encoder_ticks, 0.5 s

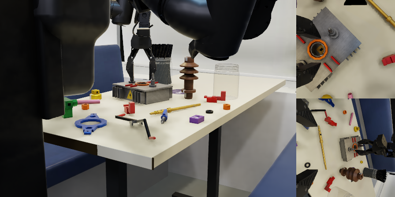R joints 49 -48 -60 -146 -44 43 62, 313 -266 202, 36 70 -62, 89 -46 0, 101. L joints -95 26 -104 -78 5 -8 -80, 482 74 85, -3 -1 -100, -50 87 0, 63. Camera -680 -699 297, 83 53 -21, 54 -84 0
2601,1497,1364,391,1552,2538,2756,101,964,2347,860,1165,2104,1958,1142,63

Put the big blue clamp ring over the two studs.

2601,1497,1364,391,1552,2538,2756,102,951,2491,862,808,2157,2204,1172,58
